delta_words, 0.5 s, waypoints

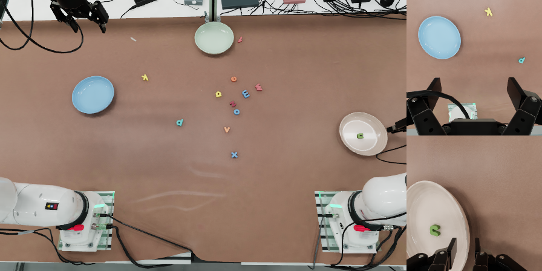R 771 984 357, -49 87 1, 87 49 -2, 28. L -382 621 576, -1 100 -4, 100 1 -6, 89. Camera 1037, -3 94 33, 100 3 0

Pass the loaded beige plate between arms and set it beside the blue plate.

R left 8 down 25 near 6 ccw 1 tipright 1 close 1 L right 0
